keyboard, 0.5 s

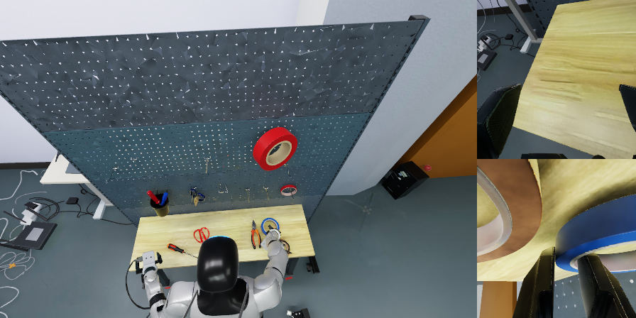R 197 1178 434, 29 82 49, -73 -14 67, 17. L -466 1110 291, -47 48 74, 88 31 35, 82. Camera 1198, -1 77 63, 100 1 0

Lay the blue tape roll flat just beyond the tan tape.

R> a2 f1 x17
